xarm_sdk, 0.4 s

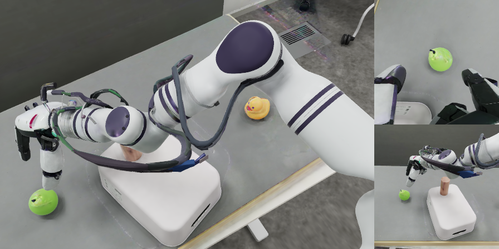R 303 508 156, -30 34 -89, 82 57 -5, 78, tips 34 16 152, 32 121 160, 2 70 89, -17 70 84, -36 71 81. Camera -46 260 753, 54 -11 -84, -22 -98 -1
arm.set_servo_cartesian([303.2, 508.1, 156.4, -176.5, -26.6, 123.5])
arm.set_gripper_position(697)
arm.move_thumb(34.3, 16.0, 152.1)
arm.move_index(32.0, 120.9, 160.2)
arm.move_middle(2.1, 69.9, 89.3)
arm.move_ring(-16.5, 70.4, 84.4)
arm.move_little(-36.0, 70.8, 80.7)

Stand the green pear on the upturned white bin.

arm.set_servo_cartesian([297.0, 524.5, 137.4, -175.6, -27.5, 122.9])
arm.set_gripper_position(747)
arm.move_index(31.9, 120.5, 160.2)
